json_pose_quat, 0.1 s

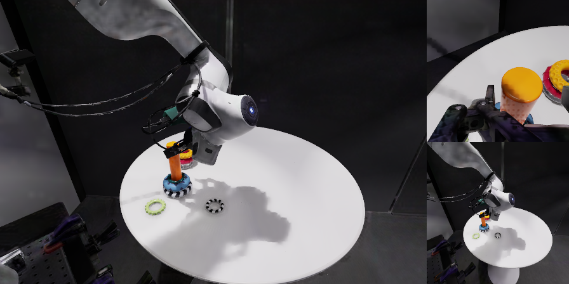R 527 65 170, -9 81 -58, 99 13 3, 77. Camera 195 -488 541, 59 65 -48, 74 -68 -1
{"arm": {"position": [0.527, 0.065, 0.170], "rotation": [0.336, -0.582, -0.672, -0.311], "gripper": 0.077}}

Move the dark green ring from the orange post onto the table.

{"arm": {"position": [0.529, 0.047, 0.116], "rotation": [0.341, -0.584, -0.667, -0.313], "gripper": 0.080}}
